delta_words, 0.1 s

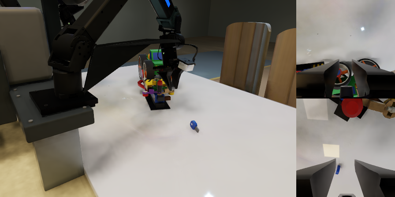R 94 269 788, 13 96 -26, 76 7 64, 29. L -306 159 1045, 34 90 26, -22 -19 96, 23. Camera 383, 0 37 93, 100 0 0

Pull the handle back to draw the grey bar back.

R left 23 up 26 away 34 tipaway 8 ccw 6 tipleft 5 open 1 L tipaway 0 close 1
